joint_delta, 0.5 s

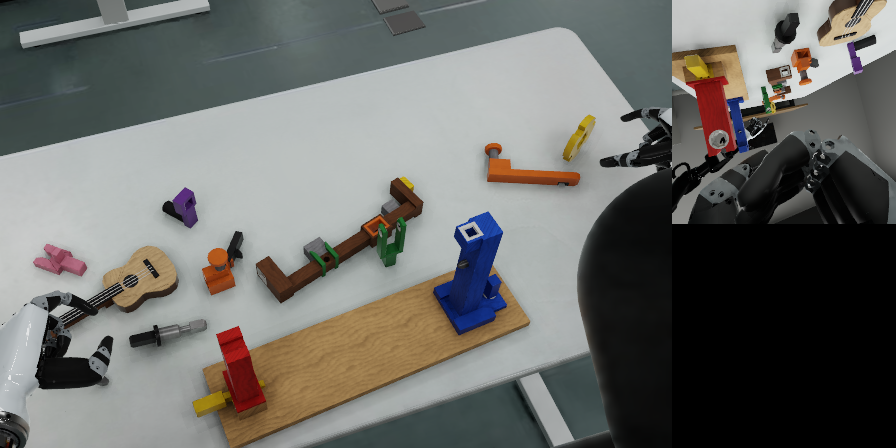R joints 37 -52 31 68 -43 -15 -12, 539 -379 102, 65 72 -25, 72 -69 -11, 88, tips -47 102 183, -42 204 190, -52 124 145, -72 130 134, -91 136 124. L joints -20 71 -28 -101 53 30 -11, 402 326 156, 39 -86 -34, 92 32 23, 29, tips 51 112 185, 55 177 196, 55 125 144, 76 130 135, 96 133 126. Camera -14 172 858, 56 -15 -82, -26 -97 0

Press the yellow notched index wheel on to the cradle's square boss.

R543553490404499539471504t500501500i500499500 L546501434519455490462505t500501500i500500500
